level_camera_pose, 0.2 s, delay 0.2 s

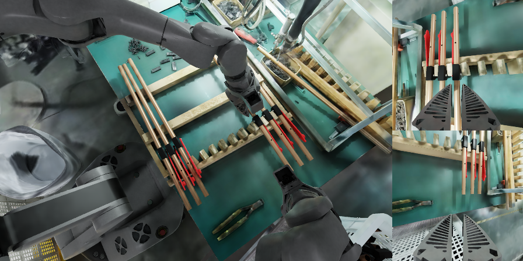R 281 680 20, 32 93 17, 82 -36 45, 26. L 194 783 314, 36 93 -10, -85 28 -45, 25. Camera 850, 0 96 29, 100 0 0
R570670255532593517582464545026 L548696329536593490415528455025

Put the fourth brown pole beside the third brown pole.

R570670255531593517582464545027 L534687327533594487415524453026
